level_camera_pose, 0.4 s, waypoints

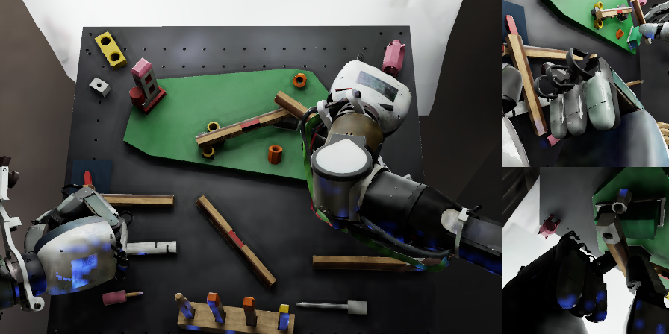R 71 791 380, -63 64 43, -62 -8 -78, 12, tips 41 89 64, 42 52 68, 23 74 2, 36 73 -13, 47 71 -29. L -237 809 265, -8 86 50, 99 1 14, 22, tips 35 -96 76, 32 -45 78, 25 -73 17, 41 -70 5, 56 -67 -8. Camera 854, -3 93 37, 100 3 0
R518698345437564543438492422012t500500500i500500500m500500500r500500500l500500500 L441702316492586550599501514022t500500500i500500500m500500500r500500500l500500500

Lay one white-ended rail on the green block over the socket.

R518700345437564543439492422000 L441702316492586550599501514028t500501500
